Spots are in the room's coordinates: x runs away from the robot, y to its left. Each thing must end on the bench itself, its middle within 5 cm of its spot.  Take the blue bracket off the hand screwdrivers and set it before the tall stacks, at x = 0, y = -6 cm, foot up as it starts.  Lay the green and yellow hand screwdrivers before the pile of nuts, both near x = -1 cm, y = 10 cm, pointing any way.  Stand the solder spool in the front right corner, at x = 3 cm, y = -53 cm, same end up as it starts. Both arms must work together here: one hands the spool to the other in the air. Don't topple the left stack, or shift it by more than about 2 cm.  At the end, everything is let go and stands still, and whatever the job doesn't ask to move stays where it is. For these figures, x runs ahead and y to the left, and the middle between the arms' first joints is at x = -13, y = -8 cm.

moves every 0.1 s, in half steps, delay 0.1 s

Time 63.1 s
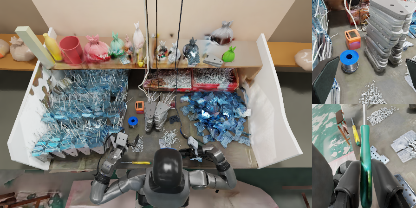C562 R535761312409541496521555581013e592753275 L469745336536533587593496463082e437740259

R493500493
R495500495
R495502495
R495500495
R495500495
R495500495
R495500495
R495500495
R495500497
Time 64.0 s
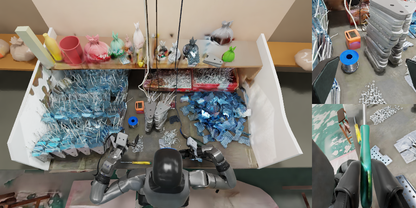C562 R534761311409541495520555581013e592753276 L469745336536533587593496463082e437740259

R498500498
R498500498
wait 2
R488504500500496498490
R476508500501496496490
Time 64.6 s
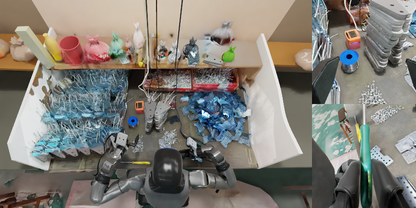C562 R534761311409541494519555582013e592753277 L469745336536533587593496463082e437740259

R469512498503494493490
R469514496503494492490
R469516496503494492490
R469516496501494492490
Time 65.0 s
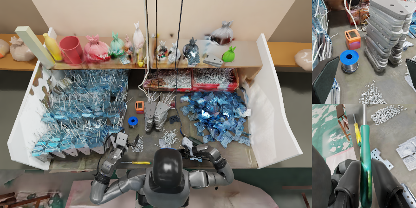C562 R529762311411545493518551584013e591755282 L469745336536533587593496463082e437740259

R469514496501494492490
R469514496501494492490
R471516494501494492490e493494533
R471516496501494490490e493492533
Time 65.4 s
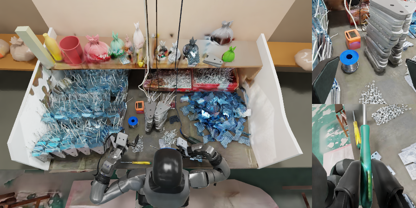C562 R523764312413549491518548586013e588757288 L469745336536533587593496463082e437740259

R467512499503496492490
R465512499501496494490
R469516496501496492490
R471516498503494492490
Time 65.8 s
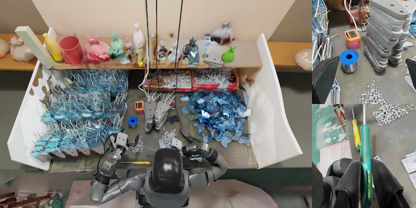C562 R517766312416554490518545588013e585756295 L469745336536533587593496463082e437740259

R482510499501496494490
R480510499501496494490e489490524
R476510500501496492490e486488528
R468510501503496493490
